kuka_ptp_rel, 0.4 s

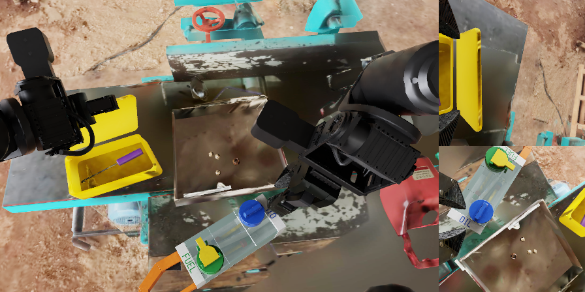R joints 71 -110 -80 -137 -151 53 -60, 309 -160 187, 25 18 -95, 57 -82 0, 29. L joints -79 30 -65 -79 119 50 62, 647 97 196, 61 -9 -79, -13 -99 0, 94. Camera 173 34 757, 42 -23 -88, -48 -88 0

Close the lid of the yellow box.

R: GRIP(29.6)
L: PTP_REL {A1 -2.07, A2 -4.66, A3 -2.04, A4 9.50, A5 -5.92, A6 0.99, A7 -7.26}
L: GRIP(48.9)
